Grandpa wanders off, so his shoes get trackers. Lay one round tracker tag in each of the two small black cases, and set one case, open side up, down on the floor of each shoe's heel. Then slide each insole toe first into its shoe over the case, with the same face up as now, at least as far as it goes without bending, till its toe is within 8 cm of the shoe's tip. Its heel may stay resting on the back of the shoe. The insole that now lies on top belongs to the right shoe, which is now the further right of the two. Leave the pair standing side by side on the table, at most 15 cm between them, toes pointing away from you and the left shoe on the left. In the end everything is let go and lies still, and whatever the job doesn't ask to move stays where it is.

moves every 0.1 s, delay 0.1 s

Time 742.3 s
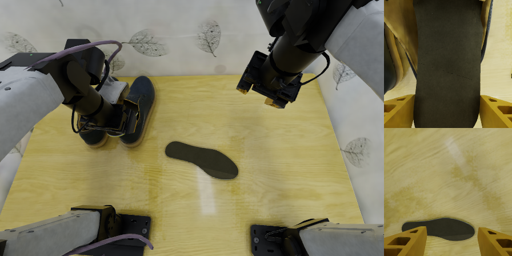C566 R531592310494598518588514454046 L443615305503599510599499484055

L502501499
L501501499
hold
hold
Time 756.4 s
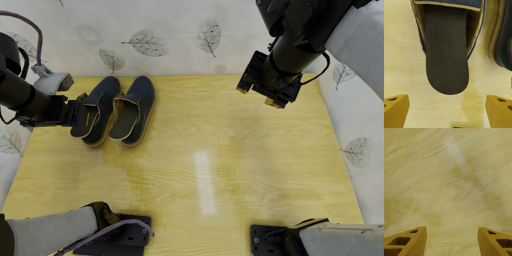C566 R531592310494598519588514454046 L413599303497599513600503499068

L490474490505502507500
L491483495503502506500
L491486499503501505500
L491486499503500505500
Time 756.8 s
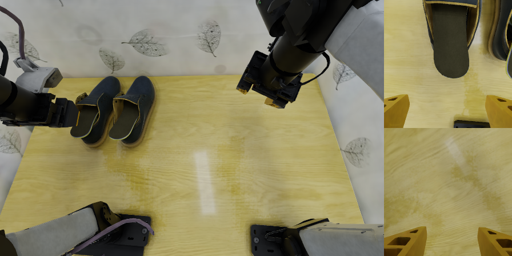C566 R531592310494598519588514454046 L413596301496599514600504497068

L492486499503500505500
L492487499503499505500
L493489499503499504500
L496492499502500503500
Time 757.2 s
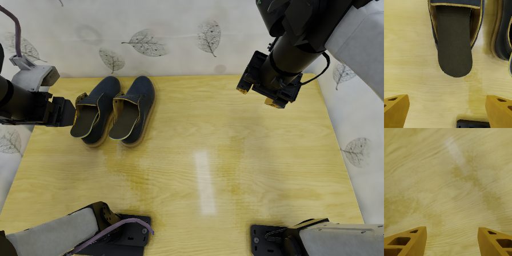C566 R531592310494598519588514454046 L412594301493598516600507497068

L498496499
hold
hold
hold
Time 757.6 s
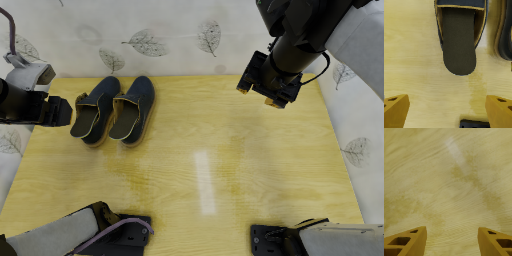C566 R531592310494598519588514454046 L411593301492598517600509497068

hold
hold
hold
hold
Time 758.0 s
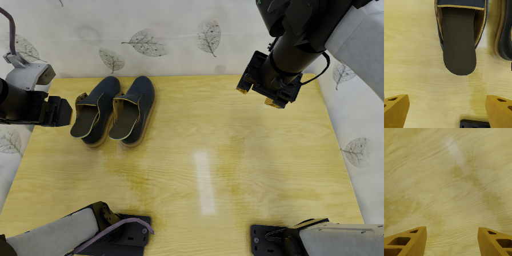C566 R531592310494598519588514454046 L411593301492598517600509497068

hold
hold
hold
hold
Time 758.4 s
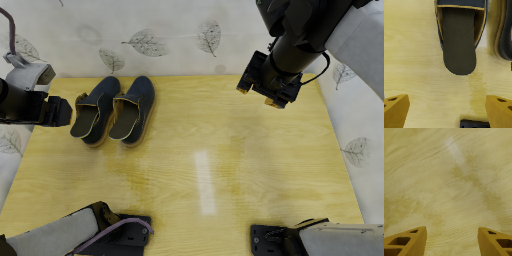C566 R531592310494598519588514454046 L411593301492598517600509497068

hold
hold
hold
hold
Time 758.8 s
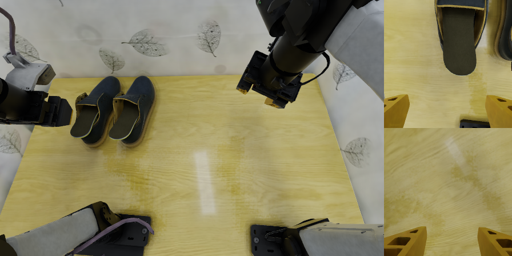C566 R531592310494598519588514454046 L411593301492598517600509497068

done
